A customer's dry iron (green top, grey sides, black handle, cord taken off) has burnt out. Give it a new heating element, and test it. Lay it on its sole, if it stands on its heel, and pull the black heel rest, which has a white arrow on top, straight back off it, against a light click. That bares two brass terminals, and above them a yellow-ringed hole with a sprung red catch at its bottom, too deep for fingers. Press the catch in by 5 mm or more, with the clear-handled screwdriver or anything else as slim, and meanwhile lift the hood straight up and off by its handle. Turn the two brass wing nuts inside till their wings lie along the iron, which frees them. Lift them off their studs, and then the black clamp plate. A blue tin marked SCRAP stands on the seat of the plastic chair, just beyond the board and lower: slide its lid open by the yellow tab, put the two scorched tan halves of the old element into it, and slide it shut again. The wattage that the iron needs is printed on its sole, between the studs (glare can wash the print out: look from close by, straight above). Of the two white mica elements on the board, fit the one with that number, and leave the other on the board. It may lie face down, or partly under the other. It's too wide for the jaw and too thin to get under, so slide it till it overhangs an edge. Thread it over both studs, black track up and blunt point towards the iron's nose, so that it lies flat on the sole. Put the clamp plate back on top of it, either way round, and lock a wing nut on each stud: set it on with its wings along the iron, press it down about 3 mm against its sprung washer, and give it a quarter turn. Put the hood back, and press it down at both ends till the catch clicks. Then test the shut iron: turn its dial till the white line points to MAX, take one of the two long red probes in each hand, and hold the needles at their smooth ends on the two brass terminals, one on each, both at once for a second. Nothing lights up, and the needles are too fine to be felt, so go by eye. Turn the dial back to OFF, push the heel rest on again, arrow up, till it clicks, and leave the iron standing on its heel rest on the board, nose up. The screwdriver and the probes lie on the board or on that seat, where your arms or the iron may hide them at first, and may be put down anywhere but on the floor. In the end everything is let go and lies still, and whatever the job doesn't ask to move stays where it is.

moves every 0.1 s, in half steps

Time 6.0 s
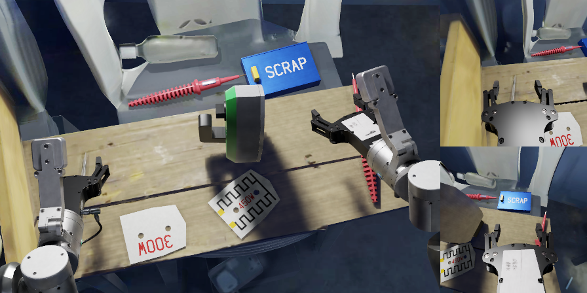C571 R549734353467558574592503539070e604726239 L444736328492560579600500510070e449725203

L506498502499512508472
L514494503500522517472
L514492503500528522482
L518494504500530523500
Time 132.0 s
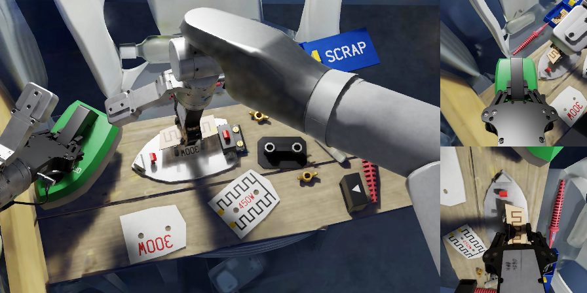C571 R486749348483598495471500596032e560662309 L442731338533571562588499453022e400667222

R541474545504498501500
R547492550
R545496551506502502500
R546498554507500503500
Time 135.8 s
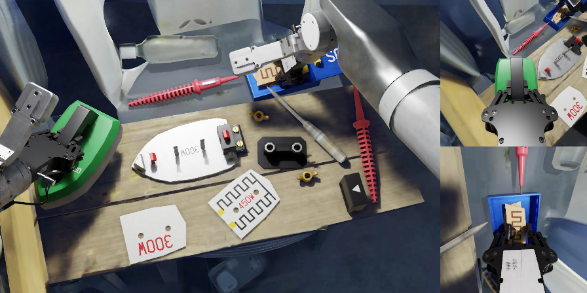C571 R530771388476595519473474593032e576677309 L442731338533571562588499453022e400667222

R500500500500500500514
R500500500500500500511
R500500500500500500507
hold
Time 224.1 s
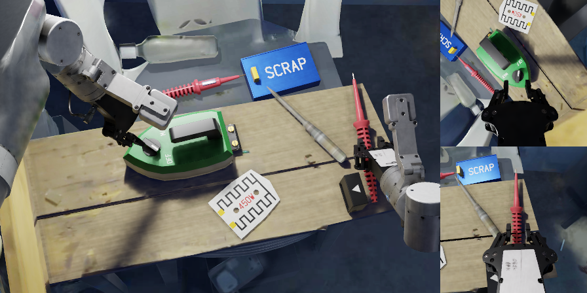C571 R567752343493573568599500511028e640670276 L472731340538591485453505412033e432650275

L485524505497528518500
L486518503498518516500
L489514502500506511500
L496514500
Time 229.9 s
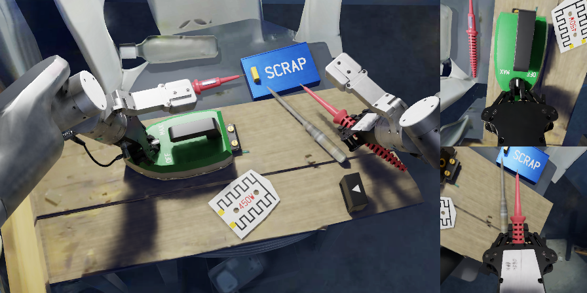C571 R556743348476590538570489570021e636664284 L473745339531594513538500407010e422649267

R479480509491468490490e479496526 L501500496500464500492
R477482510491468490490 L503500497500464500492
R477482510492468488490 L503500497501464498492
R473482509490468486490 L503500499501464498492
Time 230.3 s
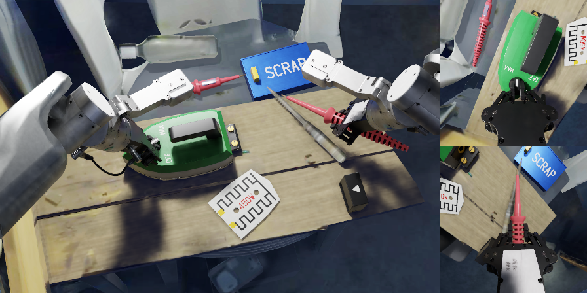C571 R552741349476594524550490586021e630661290 L473745339526594521562500421010e418652263

R466478511490468486490 L501500498498464499492
R462478511492468488490 L503500499498464499492
R459476512492468486490e436434546 L503500499501466498492e490534488
R457474512490468486490e423426546 L503500497501466498492
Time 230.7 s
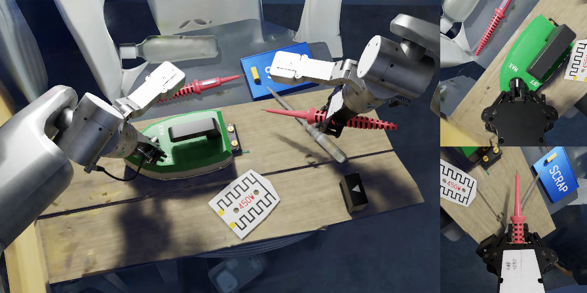C571 R544738349481598511528495596021e619653299 L473745339520594527580500440010e416657261

R451468516493466485490 L503500497501472498492
R451470516494468487490 L503500499500480500492
R467480509497480492490 L503500499500488500492
R473486509497486492490 L503500499500490500492e503486503
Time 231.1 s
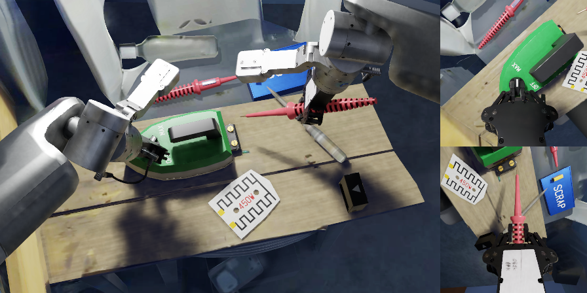C571 R536734350487599503509499600021e605643305 L473745339516594530588500452010e416660261

R470492506495482492490 L503500499500488500492e504482506
R466490506497482492490 L501500498500490500492
R483502506500492496490
R496512505
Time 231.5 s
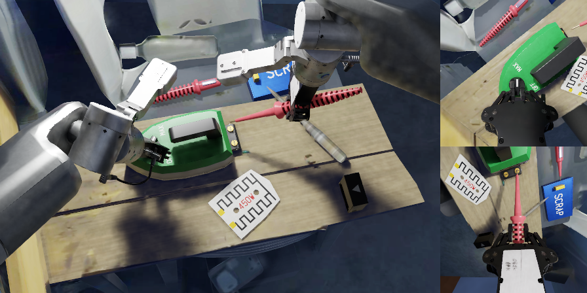C571 R531733351491600499500501600021e597641308 L473745339515594531590500457010e416658261

R501516503e493498502
R500516500e493498502
R501512503 Le504484506
R499512502 Le504482506
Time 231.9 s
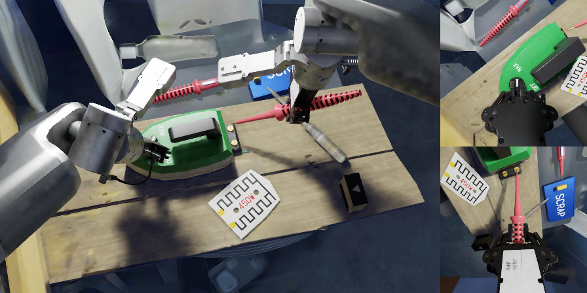C571 R531736351492600500500500600021e596641308 L473745339515594531590500457010e416657261

R498512499
R498506499
hold
hold
hold
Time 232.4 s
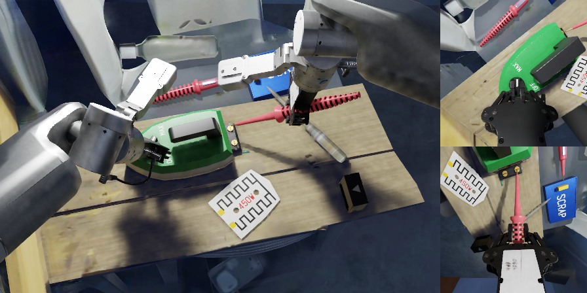C571 R531738351492600499500501600021e596642308 L473745339515594531590500457010e416656262

hold
hold
hold
hold
L500500500500500500519
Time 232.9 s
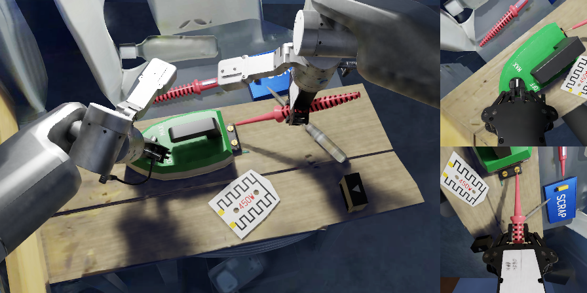C571 R531738351492600499500501600021e596642308 L473745339515594531590500457011e417656262

L500500500500500500519
L500500500500500500515
hold
hold
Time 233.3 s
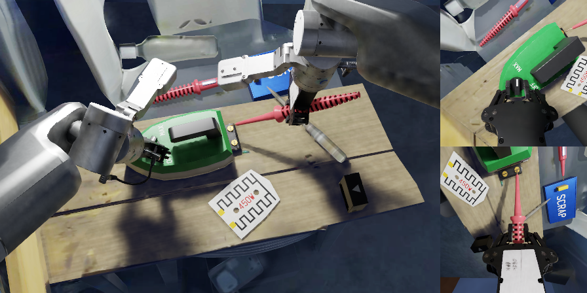C571 R531738351492600499500501600021e596642308 L473745339515594531590500457026e416656261

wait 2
L498478495
L494458487
L488450519509506499500
L488456549517514496500
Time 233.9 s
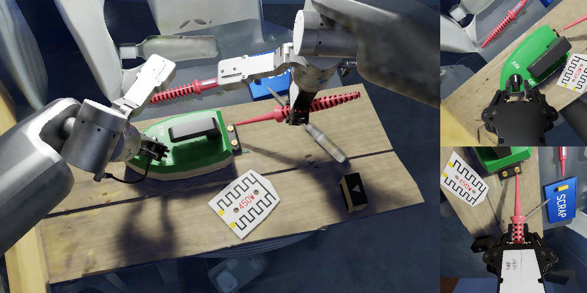C571 R531738351492600499500501600021e596642308 L473739340517593532588500453026e415654260

L490476567517518496500
L493492574517520496500
L498500561513516499500
L501514554511518500500
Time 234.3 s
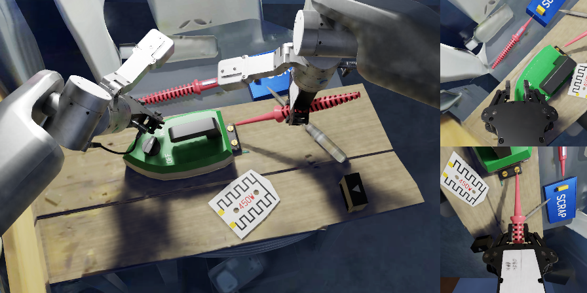C571 R531738351492600499500501600021e596642308 L473737353525588539581503441026e418654263

L511522562511526500500
L505520544506518502500
L510528540505518504500
L520538548509524504500
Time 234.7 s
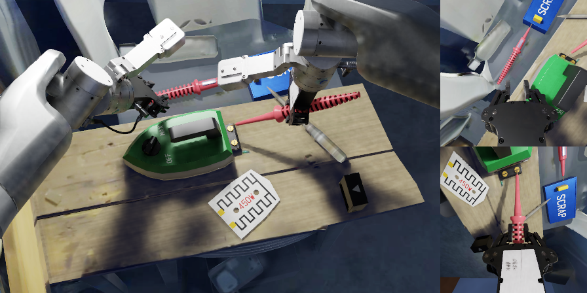C571 R531738351492600499500501600021e596642308 L476741363531586540570508429026e424655269

L514534535506518502500
L513538533507516503500
L518544543511522504500
L520544531509520504500
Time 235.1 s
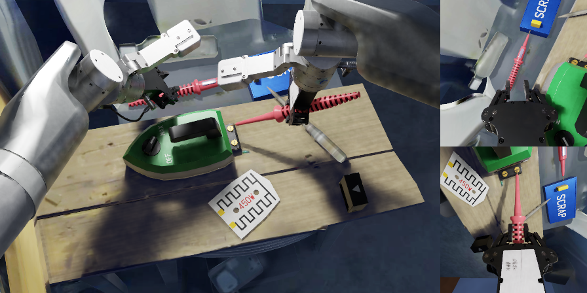C571 R531738351492600499500501600021e596642308 L481749370536584540558514420026e433660275

L515542529510514502500e532542516
L510538530510512502500
L514536525509510499500
L513526522509508499500
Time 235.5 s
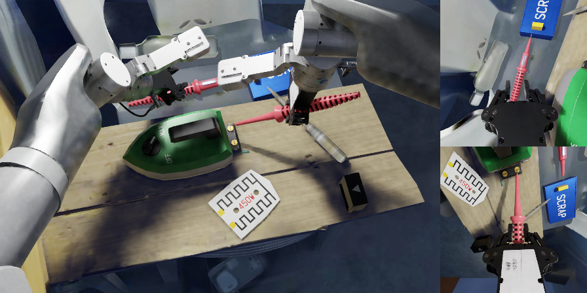C571 R531738351492600499500501600021e596642308 L484756376540581543551520416026e439667278

L505522515506506500500
L502520507
L499520504
L497518503
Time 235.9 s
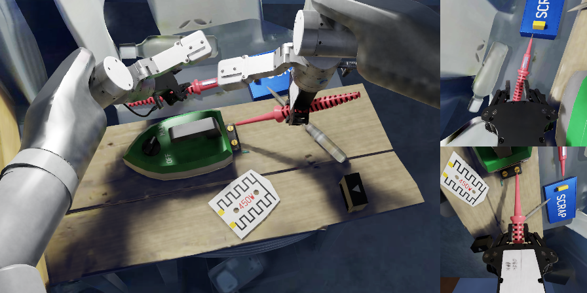C571 R531738351492600499500501600021e596642308 L484759377541580544549521415026e442671279

L497518503
L497516501502502501500
L499516502
L497512501
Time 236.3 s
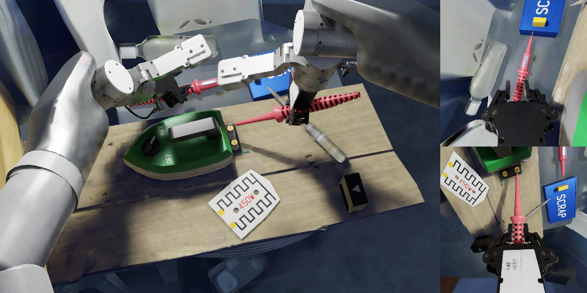C571 R531738351492600499500501600021e596642308 L484762377541580544548522415026e443673279

L497506501
hold
hold
hold
hold
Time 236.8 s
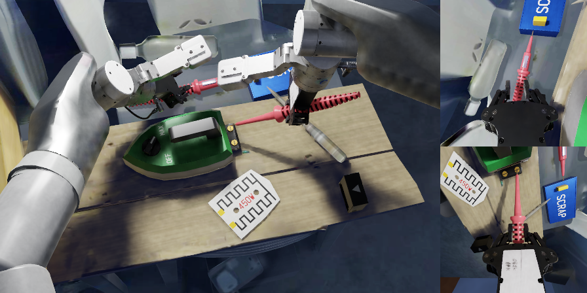C571 R531738351492600499500501600021e596642308 L484763378541580544548522415026e444674279

L499518502500500500518
L499530502500500500518
L501528498500500500511
L500522500
